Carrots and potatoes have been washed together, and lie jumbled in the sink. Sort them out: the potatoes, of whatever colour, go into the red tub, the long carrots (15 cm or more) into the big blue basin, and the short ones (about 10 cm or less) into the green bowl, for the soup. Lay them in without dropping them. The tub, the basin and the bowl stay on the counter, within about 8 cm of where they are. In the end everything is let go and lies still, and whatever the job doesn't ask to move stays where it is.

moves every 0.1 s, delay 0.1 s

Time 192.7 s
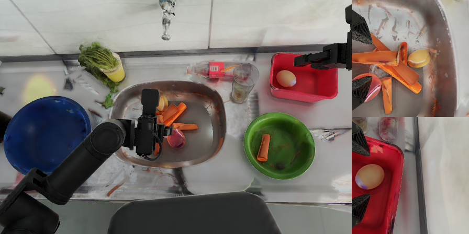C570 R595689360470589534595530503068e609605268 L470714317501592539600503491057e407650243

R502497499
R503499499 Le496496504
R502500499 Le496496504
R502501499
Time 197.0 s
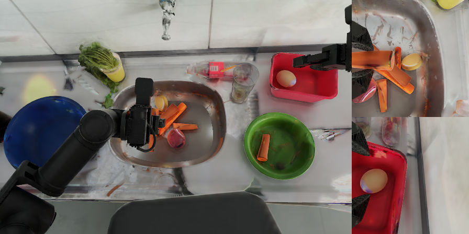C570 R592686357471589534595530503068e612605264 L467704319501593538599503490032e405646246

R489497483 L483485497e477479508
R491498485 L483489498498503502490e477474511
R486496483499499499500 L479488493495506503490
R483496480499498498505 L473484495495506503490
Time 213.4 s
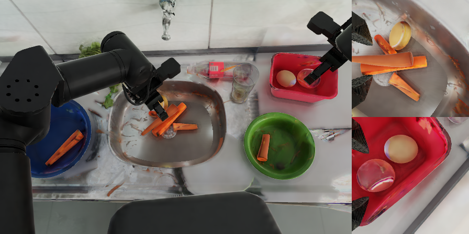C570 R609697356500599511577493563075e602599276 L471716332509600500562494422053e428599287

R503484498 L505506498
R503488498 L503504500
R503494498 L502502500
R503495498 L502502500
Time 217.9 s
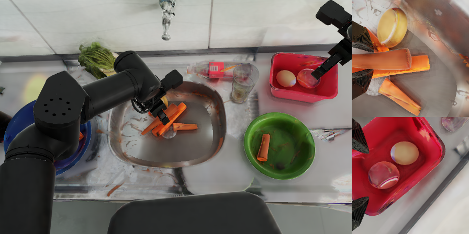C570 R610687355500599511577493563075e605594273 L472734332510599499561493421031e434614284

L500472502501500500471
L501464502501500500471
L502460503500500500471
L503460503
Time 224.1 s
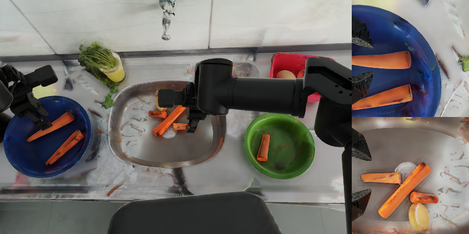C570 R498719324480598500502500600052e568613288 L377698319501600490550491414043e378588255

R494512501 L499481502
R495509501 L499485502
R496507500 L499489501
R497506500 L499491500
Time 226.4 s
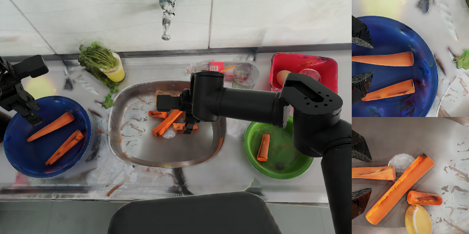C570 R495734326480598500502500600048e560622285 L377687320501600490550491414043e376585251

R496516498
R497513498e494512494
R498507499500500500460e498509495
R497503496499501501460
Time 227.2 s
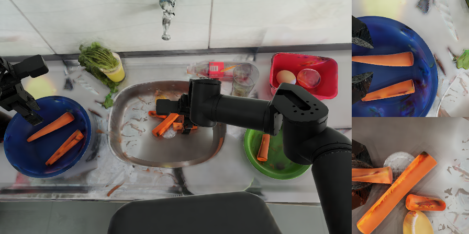C570 R494741325480598500502500600025e557627283 L377686320501600490550491414043e376585251

R499493500
R499485500
R500473502
R501465503
R500461504
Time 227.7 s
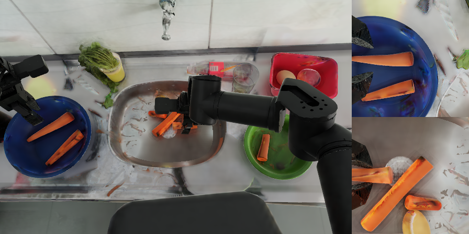C570 R493734324480598499502501600025e560624284 L377686320501600490550491414043e376585251

R500460504
R500476504
R500491504e504500499
Re502504498
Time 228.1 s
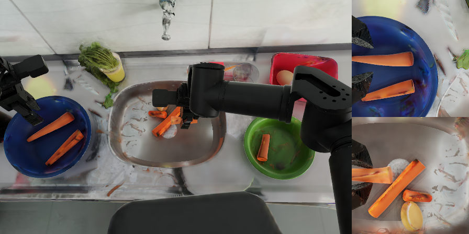C570 R493722325480598500501500600025e564618286 L377686320501600490550491414043e376585251

hold
hold
hold
hold
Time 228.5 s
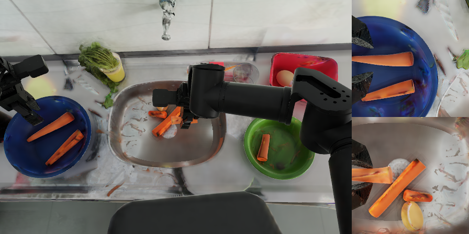C570 R493722325480598500502500600025e565618286 L377686320501600490550491414043e376585251

hold
R505486499 L506499500
R509471497 L512499500
R515467498500505500490 L521498502
R521470496500508499490 L527497502
R517481497500506499490 L522497502
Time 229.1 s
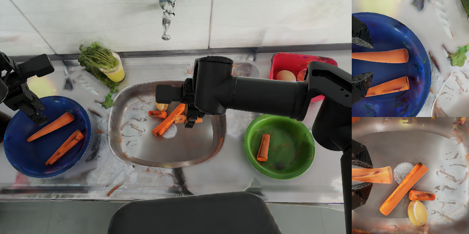C570 R498712323481598500506501600025e571615286 L383686320501600490550491414043e377585253

R516484497499508499490 L520498502
R521484494499512498490 L522498502501499500500
R523484493499515498490 L526498503
R523486491498515498490 L526498503501499500500
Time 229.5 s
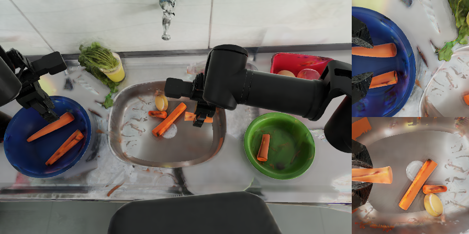C570 R507705322484599502521502598025e577615285 L391685321501600491551492414043e379584256

R523488490498515499490 L526498503502498500500
R523489490499516499490 L526498504e506507508
R527489493499516498490 L526499504501499500500e507509510
R531488496499517497490e519488496 L528501504501498500500
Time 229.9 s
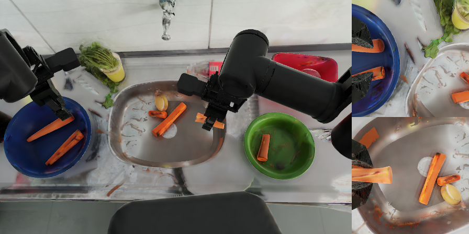C570 R517700316487599502541503591025e582617282 L401684323501600493553494416043e381585259

R532488497500517497490 L527500504502498500505
R531490496500516497490 L526500505502498500505
R530492493500516498490 L526501505501498499505
R531493493500516497490e529478488 L526501505501498499500
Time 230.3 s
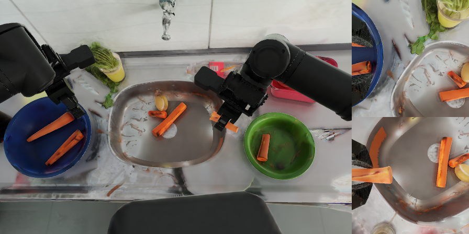C570 R528695314491600504561502579025e591613279 L412684325501600495556496417047e385587264

R532493492500516497490e529476487 L525501505502498500500
R534491494501516496490 L526502506502498500500
R533492492501516497490 L526504505
R531494491501515497490 L525505504501498500500
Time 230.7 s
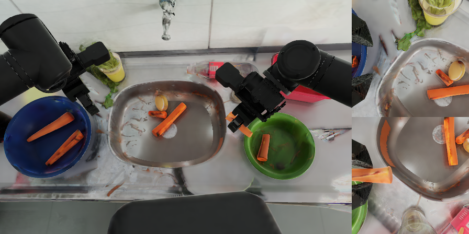C570 R540692311496600506578499562025e602606273 L422685327501600498559498419049e390590269

R532495490501516497490 L525505503502498500500
R531495490500516498490 L526506503502498499500e514503511
R531497489500516498490 L526508502501498499500e515502511
R531498489501516498490 L522506504502497500500
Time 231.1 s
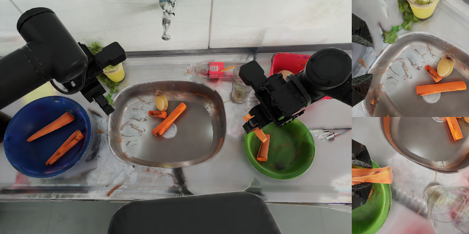C570 R552689308501600507590496543025e612603264 L432687328501600500561500421049e395594273

R531499488501515498490 L523508501501497500500
R532500488501515498490 L524510499501498500500
R530502489502516498490 L525511498501498499505e514505507
R531504488502516498490 L524512497501498499505e513502507
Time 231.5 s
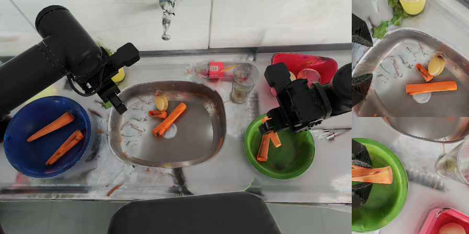C570 R564689304505599509597493522025e619600254 L442690329501600503564502423049e401598277

R530508488501514498490 L518511500502498501505
R529512489501512498490 L522512498501498500500
R525517489501509499490 L523513496501497499500
R522521489500506499490 L522514496501497499500e510502504
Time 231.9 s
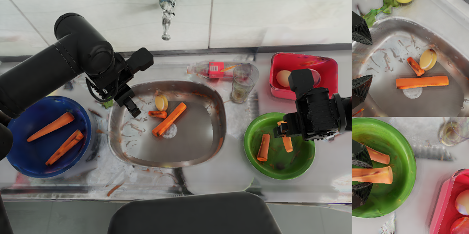C570 R576692301509599511600491503025e624597245 L450695329500600505566504425054e406601279

R517526491499503499490 L521515495501497499500e510499505
R514529494 L515514498502498501500
R509529495 L516515497502498501500
R504527496 L518517494
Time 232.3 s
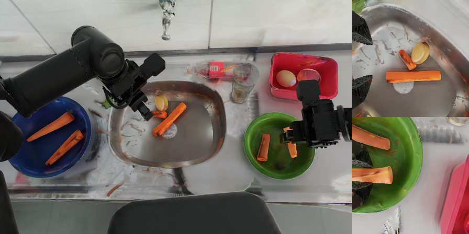C570 R583702299510599511600490500025e625598242 L459700328501600508569505428054e410603281

R501520497 L518518493501498500500
R501514498 L516518494e509504502
R500508500500501500514 L515519494e510504503
R500505500500501500514 L513518497501499500500
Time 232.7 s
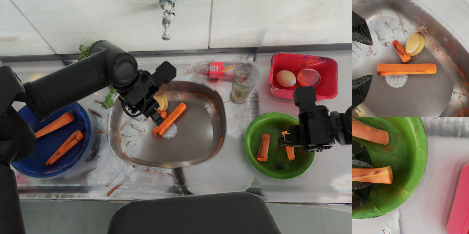C570 R583709298510599510600490499025e624600243 L466707325501600509570506429054e414607282

R500499500500500500512 L513520497
R500494499500500500506 L511522494
R499483499 L510522496
R499476500 L508521497
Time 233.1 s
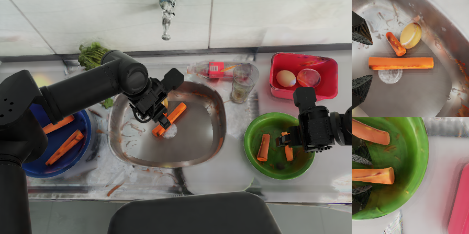C570 R583708297510599510600490499037e625600242 L472715325501599510571506430054e418611282

R500482502 L504514498
R500485502 L502511499
R499485500 L502509501
R499485501 L501509499
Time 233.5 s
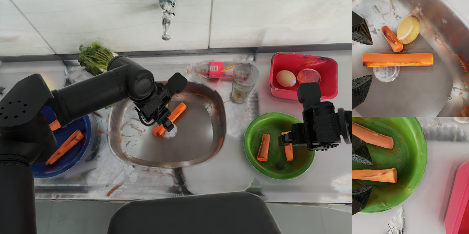C570 R582701297510599510600490499038e626597241 L474720324501600510571506430054e421614282

R500488500 L501508500
R500490500 L501507500
R500492501 L501506500
R500493501 L500505501
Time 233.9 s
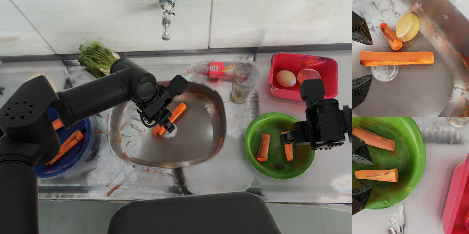C570 R582696297510599510600490499038e626596239 L474723324501600510571506430054e423615282

R500494501 L500504501
R501494500 L500504501
R500494500 L500504500
R500495500 L499504500
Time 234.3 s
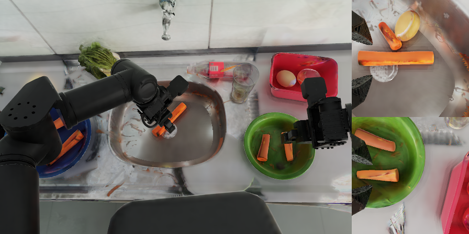C570 R582694297510599510600490499038e627595239 L474725324501600510571506430054e423615282

R500497501 L500503500
hold
hold
hold
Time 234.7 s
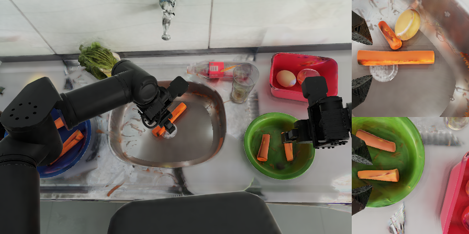C570 R582693297510599510600490499038e627595239 L474725324501600510571506430054e424616282

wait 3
L497508502
L494517502
L494523501
L497524500
L499522501
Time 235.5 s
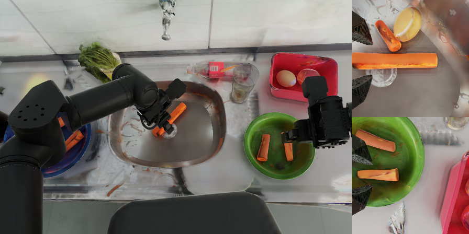C570 R582693297510599510600490499038e627595239 L473732325501599510571506430054e425618281

L499521500
L499516500
L499512500
L499506501500500501460
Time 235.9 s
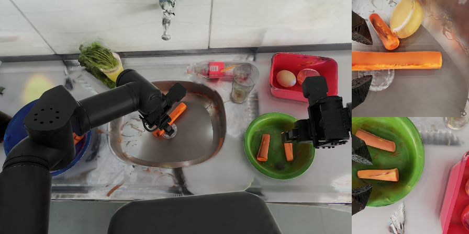C570 R582693297510599510600490499038e627595239 L473740326501600510571506430054e429622281

L499502500500500501460e501506497
L500500499500500500460e499505497
L501500498499499499468
L500500499499499499468
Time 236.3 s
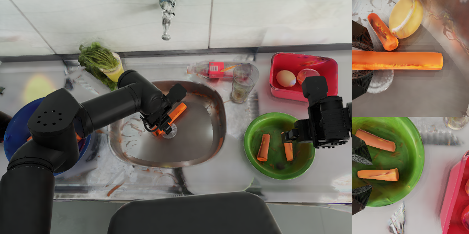C570 R582693297510599510600490499038e627595239 L472741326500599510571507430033e430623280

L500500499500500500468
L500493500
L500485500
L500472503
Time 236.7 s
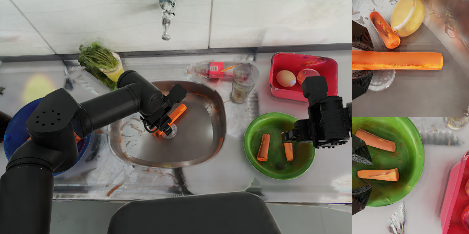C570 R582693297510599510600490499038e627595239 L472739325500600509571507430033e429623280

L501464504
L502461505
L501460505
L501475505
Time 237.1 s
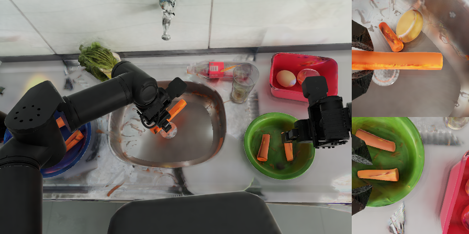C570 R582693297510599510600490499038e627595239 L472726324500600509571506430033e424618281

L501491505e497501499
Le499505498
hold
L499499501
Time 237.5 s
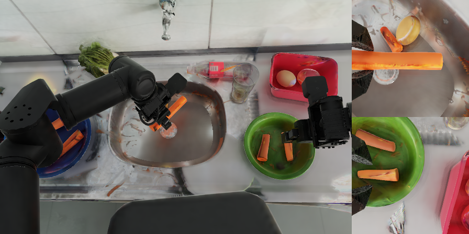C570 R582693297510599510600490499038e627595239 L473722325500600510571507430033e423617281

L499498502
L499499501
L500499501
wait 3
R495499502 L496486499
R490499505 L493471499
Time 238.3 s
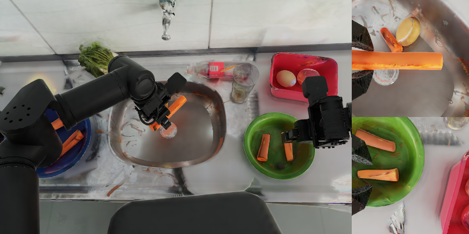C570 R582693297510599510599490499038e626595239 L472721325500600510571507430033e421616281

R483498509 L487466501
R478498511 L482468499500500499490
R476498512501499501500 L479471497
R476498511502498503505 L478473498500501499490
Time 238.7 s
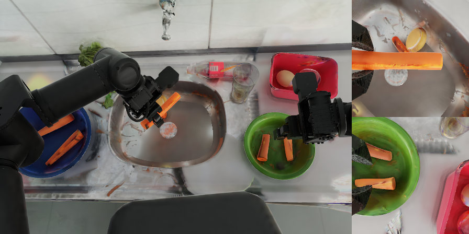C570 R575692300510599510599490499038e625597244 L466709323500600509571506430033e413611280

R476498512503498503505 L476474497
R479499510502498503500 L478479497499501499490e478477495
R479499508502497504500 L478482497e479477495
R479499510503497504500 L474481498500501500490
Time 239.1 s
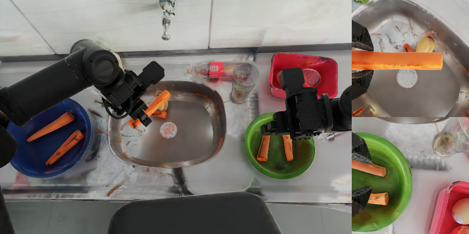C570 R566692304505599513600494502042e622600248 L457700321502600508570504429033e404604277

R478500511504496504506 L472482495499501499490
R476500510504496505506 L473483495
R476500509504496505507 L472483495500501499490
R475501509505496505500 L470484494e477479485
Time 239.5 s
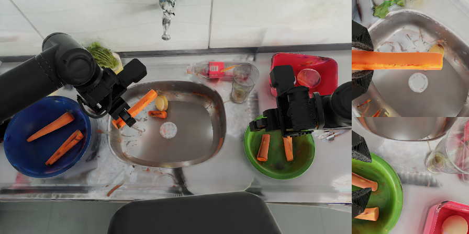C570 R558691308499598518600500507047e621601251 L446693319503600506569502428033e395598272

R474502509505496505505 L468484494499501499490e477477483
R474503508504496505500 L466485496500502500490
R474503508504496505505e495513504 L467487494500501499490
R475504508504496505500e495514503 L467489492499501499490
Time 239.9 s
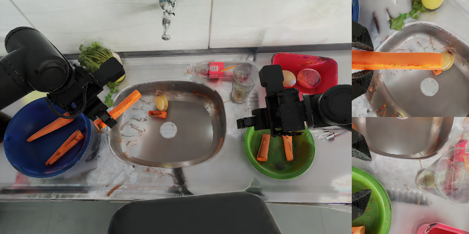C570 R548692312491596525599506512052e619604253 L433687316505600506568501426033e386592265

R474506506504496506505 L466490492499501499490
R475506507504496505500 L467491492e482486477
R475506508504496505505 L466493492499501499490e483487477
R475506508505496505500 L465493493
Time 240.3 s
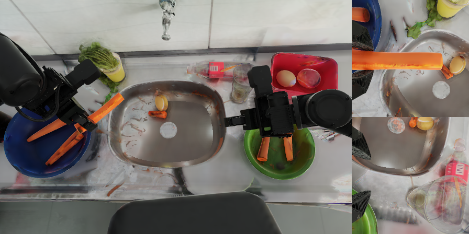C570 R538693316482594530597513519057e617608255 L419683312507600504566499425033e378588255

R476507508505497504505 L466495492499501499490
R475508506504497504500 L467497492
R475508506504496505505 L466500492499501499490
R476509507505496505500 L466502491
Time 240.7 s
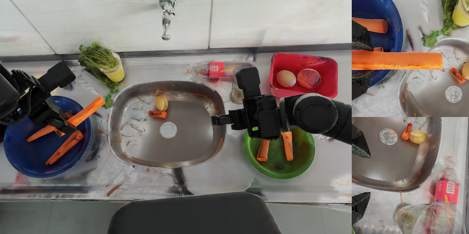C570 R528696319474590536595517525062e614612257 L405681309508600503565497424033e373586245

R477510507505497504505e491517502 L466505490499501499490
R476511505504496504500e490518501 L467507491498501499490
R475511506504496505505 L468511491498501499490
R477511506504497505500 L468514492
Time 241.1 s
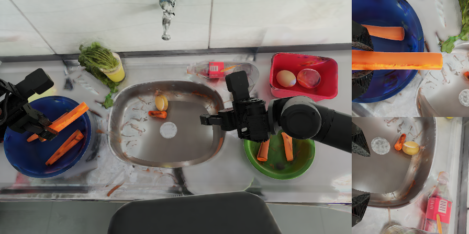C570 R518699323466585541592521532066e610618259 L391683306509600501563495422033e369588235

R477511506505497504505 L470519491499500498490
R477512506505497504500 L471523491
R477513506505497504505 L474528491
R478514506505497504500 L478531492498500500490
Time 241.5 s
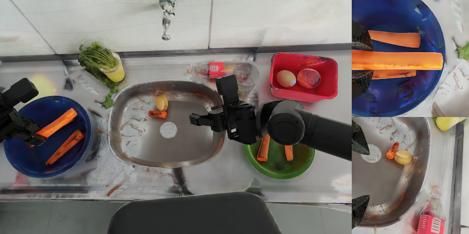C570 R509703327459579547590524537071e606623260 L379690303511599501562494422033e368590230

R477514505504496504505 L483534493
R478514506504496504500 L488535494
R480513507505497504500e487518498 L493533494
R482513505504498503500e487518497 L495531495e503511508
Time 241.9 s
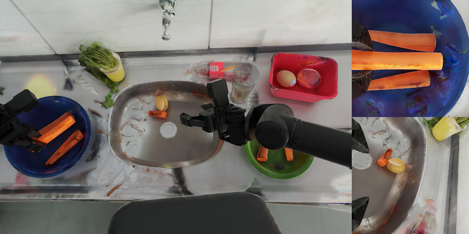C570 R500707331453572550586526544076e601628261 L373703302511599501562494422033e368593232

R482513504503499503500 L497522496e502510505
R482512506503498503500 L499516496
R483513505502498502500 L500508498500500500514
R484513506502499502500 L501504500500500500514
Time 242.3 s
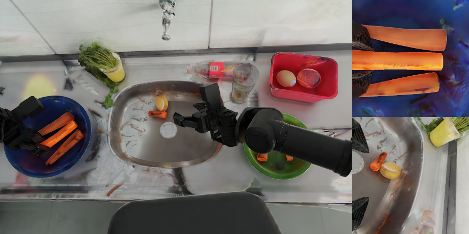C570 R494712333449568553584527548076e596634261 L372711301510599500562493422033e369595234

R483513506 L501496500500500499512
R484514506 L500489500500501500506
R483514508 L498476501
R482515510 L499467501
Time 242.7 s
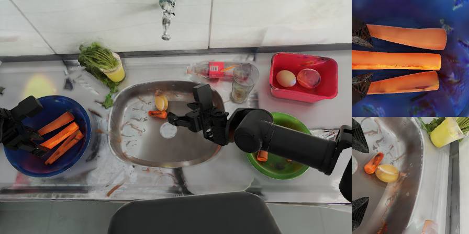C570 R488717336447567553583527548076e589638262 L372708300510599499562493422046e369595233

R486511508 L499474503
R489508506 L500477503
R492507506 L500478500
R492506505 L500478501
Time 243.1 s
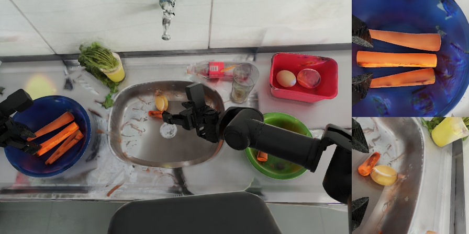C570 R483722340447567553583527548076e582640264 L371697300510599499562493421046e367593228

R493505504e491506499 L500483501
R494504503e493506498 L499487501
R497503500 L500493500
R497503499 L500494499
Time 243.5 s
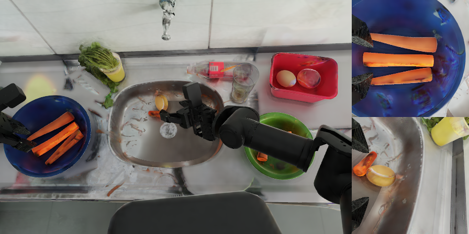C570 R481724341447566553583527548076e579642264 L371691301510599500562494421046e367592226

R498502500 L500493499
R497502500 L500493500
R498502500 L500494500
R498502500 L500495500
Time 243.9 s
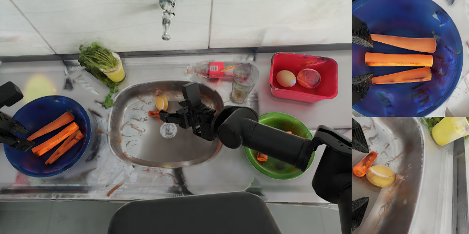C570 R480724342447566553583527548076e578642264 L371688301510599500562494421046e367592225

R498501501 L500495500
R498501501 L500495499
R498501500 L500496499
hold
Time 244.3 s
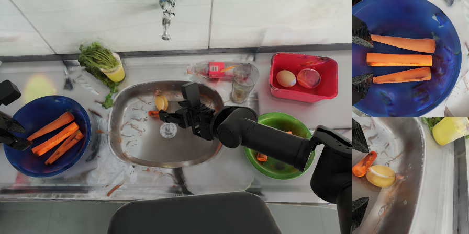C570 R480725342447567553583527548076e577642265 L370686301510599500562494421046e367592225

hold
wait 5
R495505505500501496500
R491511510499502491500
R485512513498502491500
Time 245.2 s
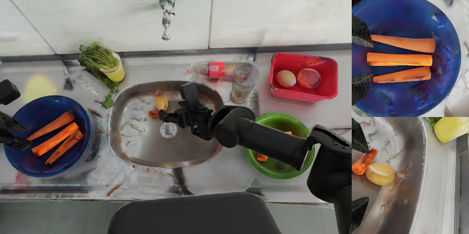C570 R479727343451569554585524547076e574643266 L371686301510599500562493421046e367592224

R484512515499502493500
R487514514499501496500
R488515513
R491515513
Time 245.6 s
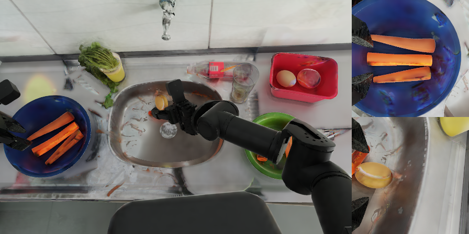C570 R474733348458573553587517545076e561642269 L371686301510599500562493421046e367592224

R491513512
R492510509
R494507507
R497503504501500500460
